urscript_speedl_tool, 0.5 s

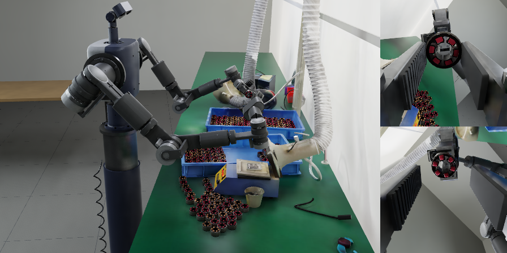R 259 494 1711, 5 1 100, -70 71 3, 47. L 261 496 1795, 2 -10 -100, -78 -62 5, 33. Camera 869, 0 34 94, 100 0 0

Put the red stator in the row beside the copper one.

speedl(in_tool([-0.008, 0.040, 0.023, -0.16, 0.03, -0.14]), a=5) # right
rq_move(88) # right
speedl(in_tool([0.000, 0.001, 0.000, 0.00, -0.01, 0.00]), a=5) # left
rq_move(167) # left
